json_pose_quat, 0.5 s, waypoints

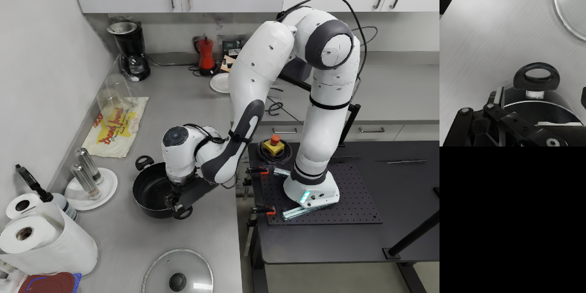R 463 118 185, 1 0 -100, 76 65 1, 88. Camera 349 607 1000, -1 -68 -73, -100 2 0
{"arm": {"position": [0.463, 0.118, 0.185], "rotation": [0.007, 0.421, 0.907, 0.001], "gripper": 0.088}}

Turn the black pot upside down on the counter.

{"arm": {"position": [0.465, 0.129, 0.183], "rotation": [0.000, 0.429, 0.903, 0.000]}}
